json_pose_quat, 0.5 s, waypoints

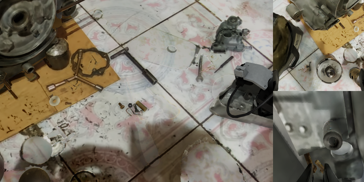R 347 -373 35, -3 1 -100, 79 -61 -3, 15. L 275 316 299, 44 -4 -90, -2 -100 3, 98. Camera -9 -5 714, 51 -8 -85, -4 -100 7
{"right": {"position": [0.347, -0.373, 0.035], "rotation": [0.010, -0.897, -0.441, 0.012], "gripper": 0.015}, "left": {"position": [0.275, 0.316, 0.299], "rotation": [0.017, 0.975, -0.005, 0.224], "gripper": 0.098}}

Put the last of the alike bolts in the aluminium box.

{"right": {"position": [0.356, -0.373, 0.069], "rotation": [-0.005, -0.898, -0.440, -0.006], "gripper": 0.014}, "left": {"position": [0.275, 0.316, 0.300], "rotation": [0.017, 0.974, -0.005, 0.224]}}
